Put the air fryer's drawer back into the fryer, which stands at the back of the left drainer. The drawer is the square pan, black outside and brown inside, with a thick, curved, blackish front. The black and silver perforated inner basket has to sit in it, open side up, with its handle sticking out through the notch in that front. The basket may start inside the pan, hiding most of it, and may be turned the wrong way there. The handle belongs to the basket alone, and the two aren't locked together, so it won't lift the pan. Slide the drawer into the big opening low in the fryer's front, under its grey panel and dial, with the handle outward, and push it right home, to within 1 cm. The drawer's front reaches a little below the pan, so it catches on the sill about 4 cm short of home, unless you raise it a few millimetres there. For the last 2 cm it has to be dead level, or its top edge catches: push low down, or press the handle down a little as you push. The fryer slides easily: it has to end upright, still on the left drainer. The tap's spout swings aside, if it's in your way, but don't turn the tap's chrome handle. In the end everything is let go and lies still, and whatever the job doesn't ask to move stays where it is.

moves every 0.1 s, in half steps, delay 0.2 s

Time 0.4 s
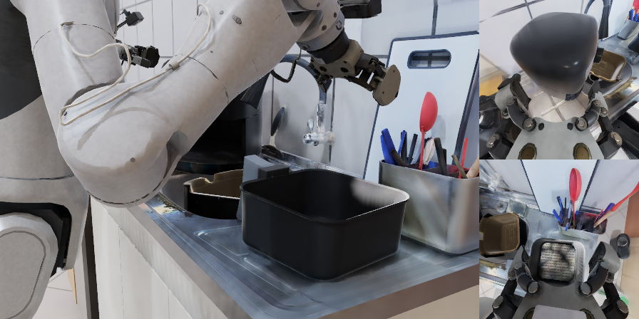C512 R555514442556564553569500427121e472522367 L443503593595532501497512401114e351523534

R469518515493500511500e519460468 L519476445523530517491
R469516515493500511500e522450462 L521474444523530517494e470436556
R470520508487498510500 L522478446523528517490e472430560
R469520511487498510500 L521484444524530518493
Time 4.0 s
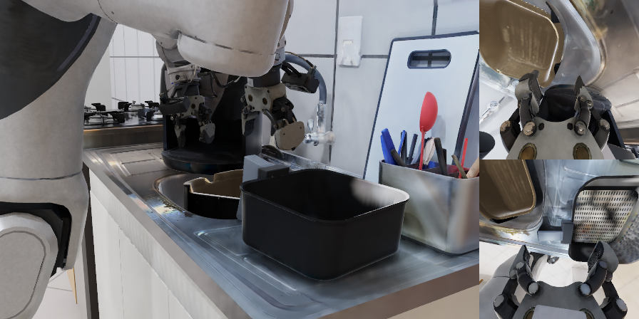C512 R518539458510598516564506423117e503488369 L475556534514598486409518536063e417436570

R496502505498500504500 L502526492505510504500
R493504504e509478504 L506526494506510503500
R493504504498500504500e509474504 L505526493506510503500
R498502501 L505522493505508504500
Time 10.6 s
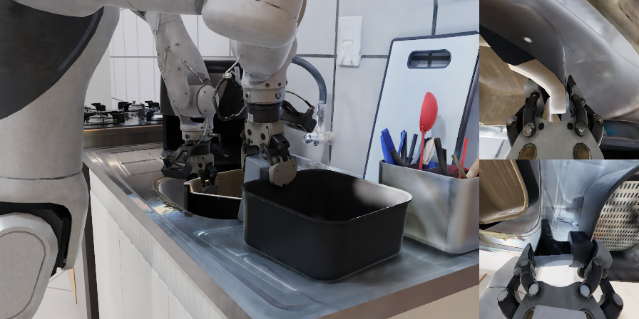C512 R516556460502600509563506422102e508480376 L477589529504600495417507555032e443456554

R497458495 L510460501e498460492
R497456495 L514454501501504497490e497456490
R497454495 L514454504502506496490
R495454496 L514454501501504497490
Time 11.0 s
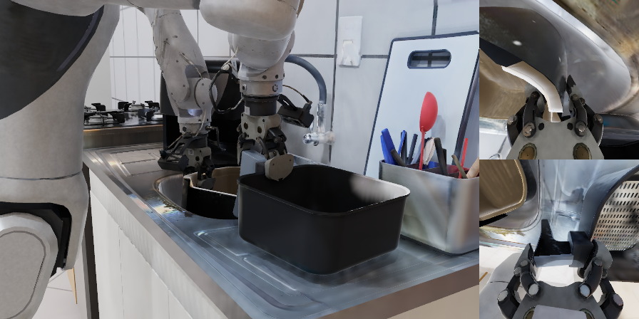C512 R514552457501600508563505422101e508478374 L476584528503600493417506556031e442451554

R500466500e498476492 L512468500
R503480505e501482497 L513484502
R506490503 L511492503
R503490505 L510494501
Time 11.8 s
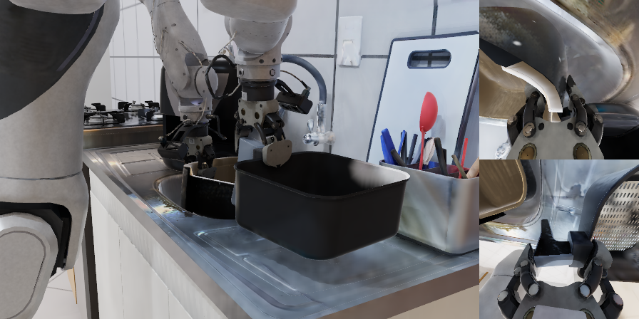C512 R513546456502600509563505422101e507474372 L477578528503600494419506558031e441446554

L504498500
hold
hold
hold
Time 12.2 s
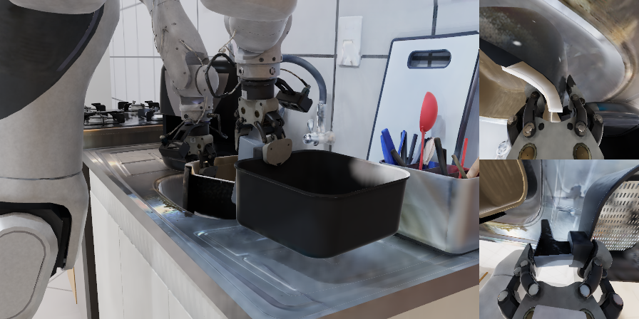C512 R513546456502600509563506422101e507474371 L477577528504600494419507558031e441445554

hold
R502464480500496500490 L502470496502504499490
R507428459499492498490 L503440494502506499490
R515410450500492496490 L508422486502506499490
R518410451500492493490 L505420485
R518418451500492496490 L501420469
R521424449500492496490e465458458 L499420457502498499490
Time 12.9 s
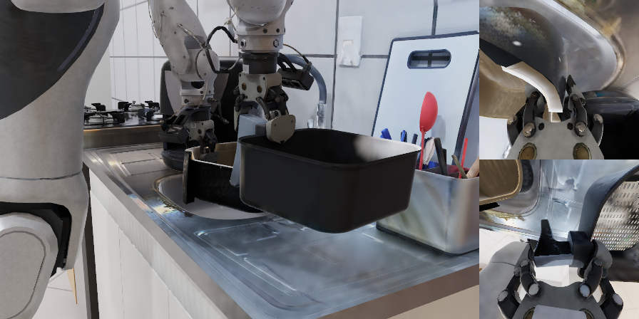C512 R513533449502600508568505426101e503469365 L478566527504600496421506560031e438437552

R523442455500494496490e465452463 L505444440501496497490e491470484
R523454459500496496490 L511466431499496498490e509488479
R520462466501496497490 L509480431
R521468468501496497490 L511490431500498500490
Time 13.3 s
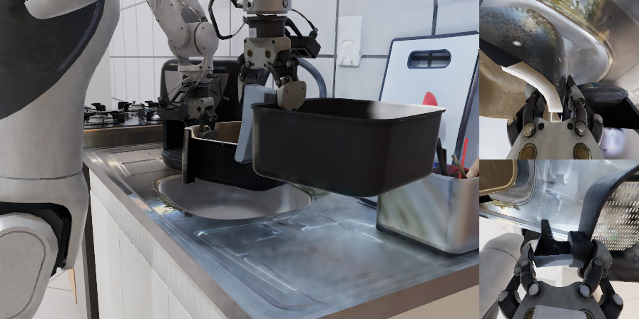C512 R516520439503600508572503431101e496462358 L479553518505600496419506558031e435428549

R522472467 L520496431502496499490
R521472465499498498490 L519500425500496500490
R515480478 L509502451
R516478479500498496490 L510502453500498500490
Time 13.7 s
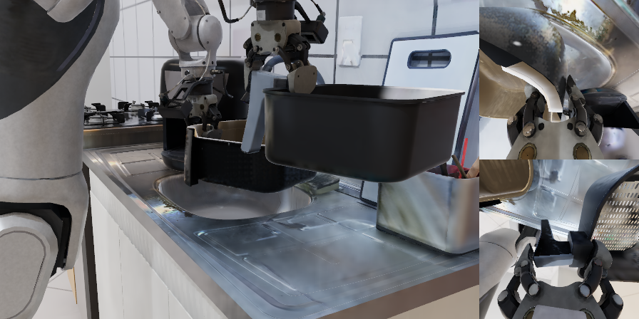C512 R519514433503600508575503434101e491456353 L482551504505600497417506555031e440428542

R516478472499494498490 L516502443
R522472467499496498490 L518502423498496501490
R518480478 L510502453
R508492491 L512504456
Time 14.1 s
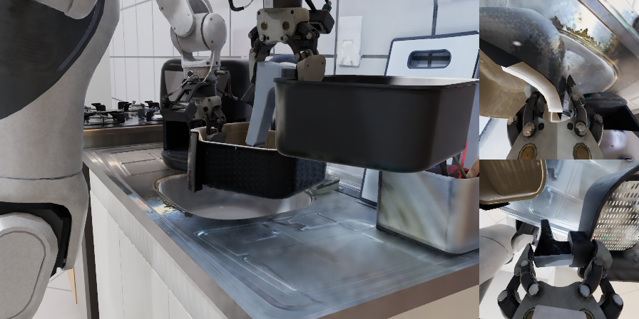C512 R521510428503600508577503437102e487453351 L485551493505600497415506553031e444429534

Re489466504 L517504444500496500490
Re487458505 L518504427498494501490
R503498494 L519506429500494500490e524534466
R504498495 L523506432500494500490e524542470
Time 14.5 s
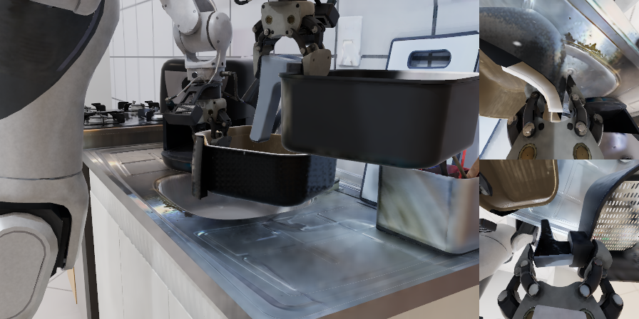C512 R522509427503600509577503437102e485449350 L488551483504600496414506550031e448432527

L520506431
Re484454509 L520508431499496503490
Re480444514 L521510435501494502490
R505496493 L520510438498494501490e518552478
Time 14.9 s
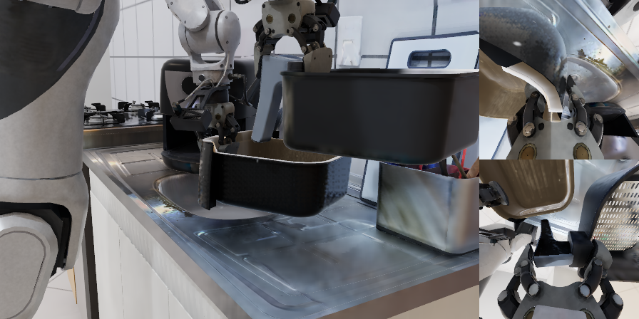C512 R523509426503600508577502437102e484446351 L492552470504600497412505547031e452438520

L513520458e519562501
Re485458513 L506530471
Re479448516 L501532481499498503490
R501500495 L499520489
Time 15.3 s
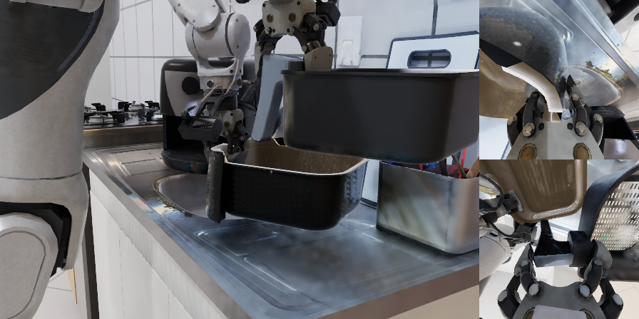C512 R523509426504600508577502437101e482440352 L496555460504600497410505544031e455447514

L498518497e506530510
Re485464513 L500518500e504532516
Re482456517 L498518497
R501498495 L498516497
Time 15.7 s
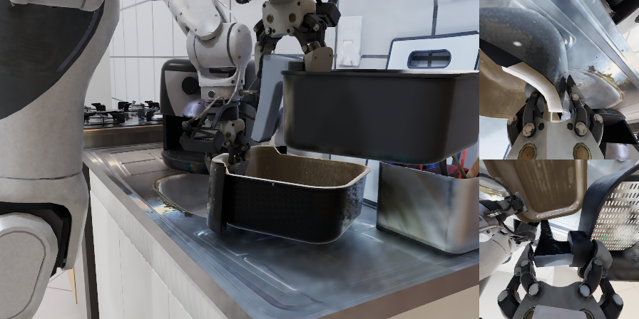C512 R523509426504600508577502437101e480435354 L496559458503600498410504543031e456452514

L498512501
L497512499
Re487468517 L497514499
Re487466517 L497516499
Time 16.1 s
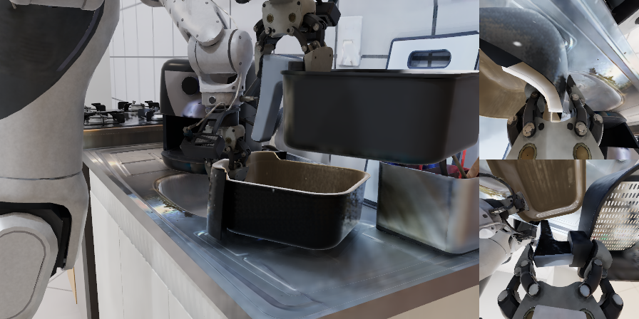C512 R523508426504600507577501436101e479431356 L496561458503600497410504543031e457455514

R502500496 L497512499
L496508498
L495504499
L495504499
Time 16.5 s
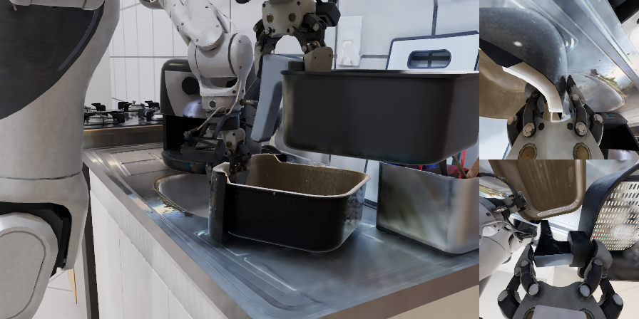C512 R523508426504600507577501436101e477428357 L497563458503600497410504543031e457456514

L495504499
L495504499
L495504499
L495502499
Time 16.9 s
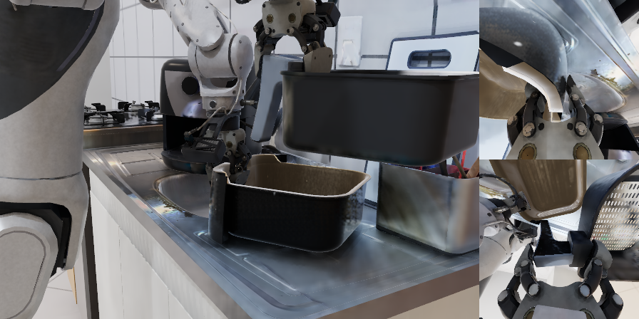C512 R523509426504600507577502436101e477427358 L497563458503600497410504543031e457456514

L497502499
hold
hold
hold
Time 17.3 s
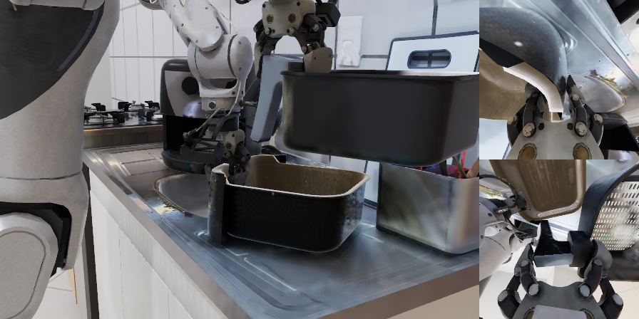C512 R523509426504600508577502436101e477427358 L496563458503600497410504543031e457456514

hold
L500500500500500500525
L500500500500500500525
L500500500500500500522
L500500500500500500505
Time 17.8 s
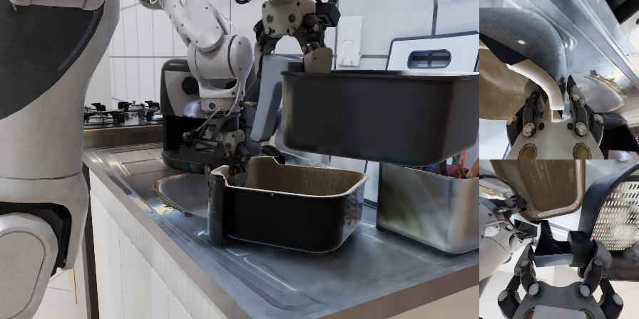C512 R523509426504600508577502436101e477427358 L496563458503600497410504543041e457456514

hold
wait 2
L500476500
L498452501
L502432503
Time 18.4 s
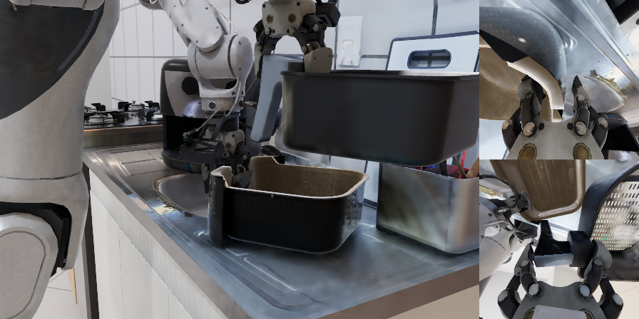C512 R523509426504600508577502436101e477427358 L496563458503600497410504543054e457455514

Re493486508 L501426506
Re492482509 L503434505e492470526
L512444525501512497500e491480537
L518450540500524496500
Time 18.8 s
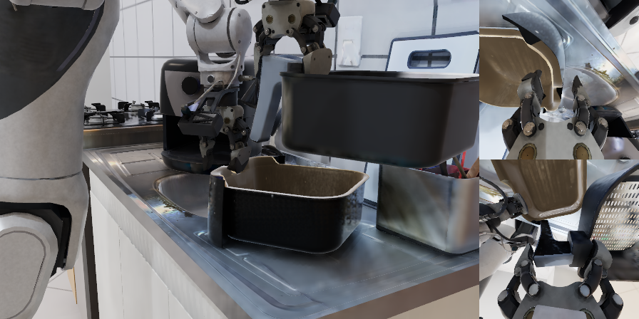C512 R523509426504600508577502436101e477426358 L496550458503600497410504543054e455448517

L518464536500518496500
L521480541501522497500
L525492555502534496500
Re493486508 L532494567502536496500e481446499
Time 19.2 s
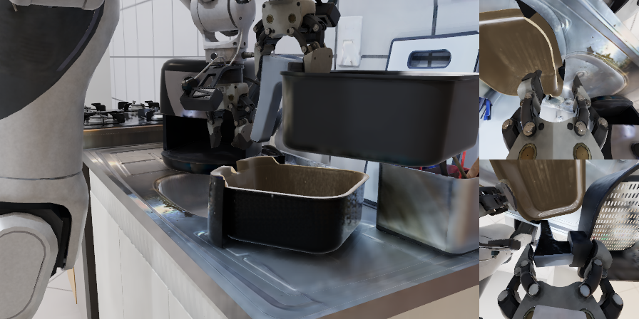C512 R523509426504600507577502436101e476425359 L499542465505600497417505556054e453444523

Re492484509 L536492579508540493500
R481498515 L537492580508538493500
R462500538 L533494573502536496500
R450500549 L532494569502536496500e486468503
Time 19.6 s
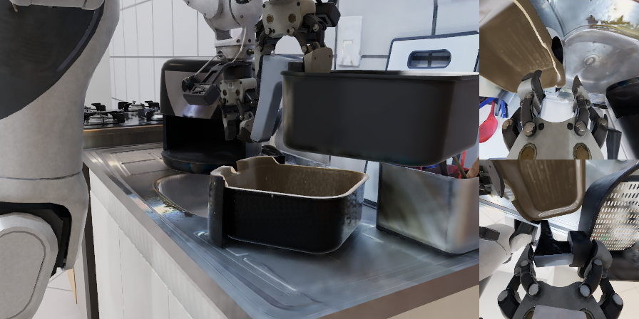C512 R523509426504600507577502436101e476423360 L505540476507600497437506577054e451439526

R449502548 L533494571501536495500e484458488
R449504552497494499490 L535490577508536493500
R449508557497494499490 L530494573506532494500
R464508541e522494527 L522494550502522496500
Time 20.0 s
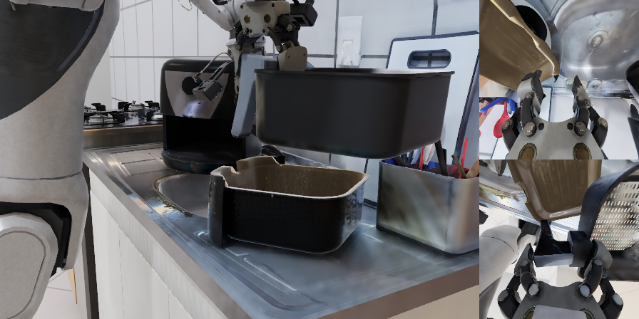C512 R514508436504600508577502436101e476421364 L511539489509599495461508592054e449435528

R467510542498494501490e527496531 L520494546503520498500
R463510556499492503490 L522494547502524496500
R460512555498490501490 L524496551502522496500
R462512554498490501490 L522494550502524496500
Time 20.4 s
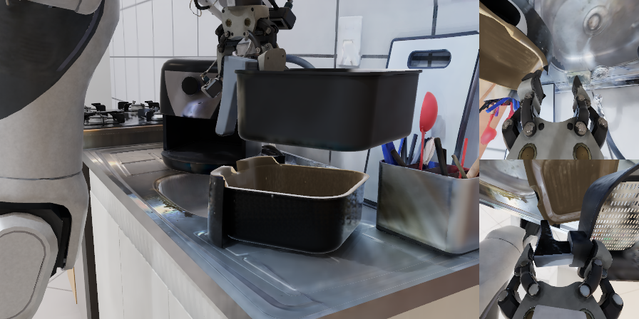C512 R506509445505600507578501438101e480418370 L515538498511599495480507598054e448433529

R459512558497490502490 L524496551502526496500
R463512556497492502490e531496558 L522496550502522496500
R468518557498490501490e536502563 L523496552502524496500
R468526564499488503490 L523496556502530496500
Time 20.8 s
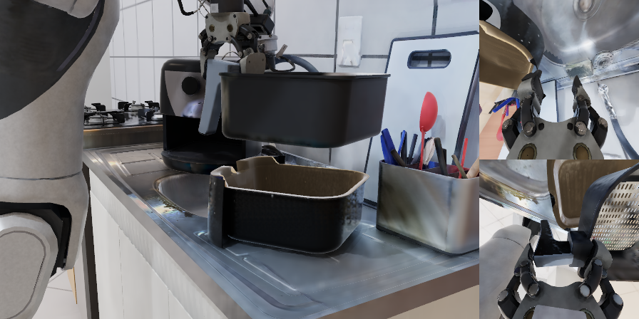C512 R499510457504600507582501443101e485415381 L520537507513599495499505600054e447433532

R474524552497490502490 L519498549503522498500e499516522
R493534541496490500490 L509500527502508499500
R508544534497488502490
R509538525497490502490e528520541
